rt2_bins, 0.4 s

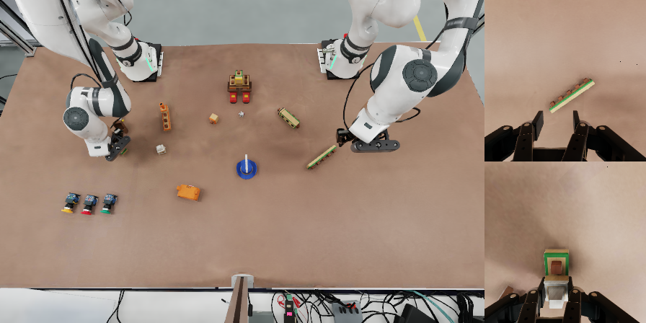R 423 -574 18, -16 -23 -96, 83 -56 -1, 32. L 502 388 203, 0 -1 -100, 2 -100 1, 46. Camera 826 28 928, -33 -2 -94, 0 100 -2

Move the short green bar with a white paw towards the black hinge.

0 129 128 150 128 128 128 255 128 128 128 128 128 128 125
